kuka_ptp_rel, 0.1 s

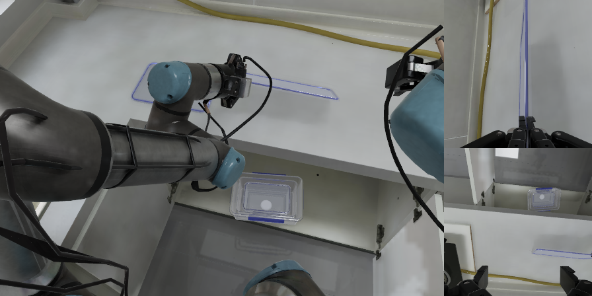R joints 44 -128 111 -95 -69 -41, 374 -280 418, 50 -1 -87, 2 100 0, 88. L joints 60 -72 125 -193 -89 -103, 621 25 160, 67 -37 -64, -66 11 -75, 4. Camera -14 -72 813, 54 15 -83, 17 -98 -7

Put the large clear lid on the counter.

L: PTP_REL {A1 -0.07, A2 1.25, A3 0.03, A4 -2.39, A5 0.23, A6 0.18}
L: GRIP(0.0)
